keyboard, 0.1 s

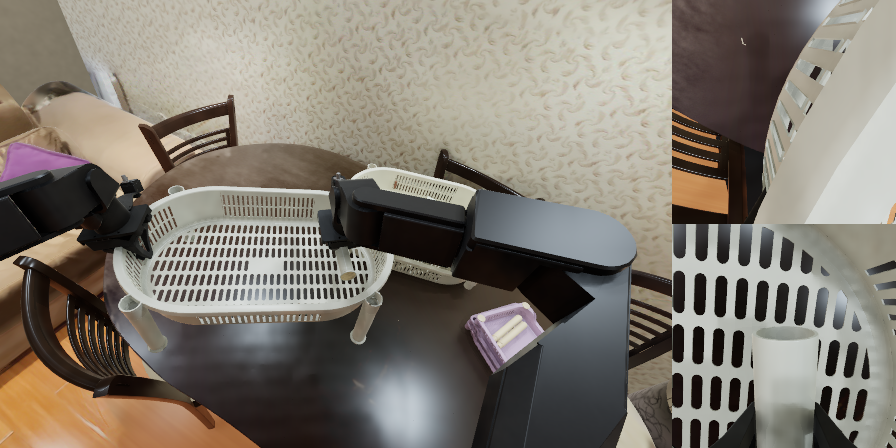R 77 483 409, 1 97 23, 98 -6 20, 26. L -296 506 365, 27 96 3, 96 -27 10, 11. Camera 776, 10 71 69, 99 -14 0

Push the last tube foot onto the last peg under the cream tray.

R> d6 r8 w2 i1 j1 x26 L> x11
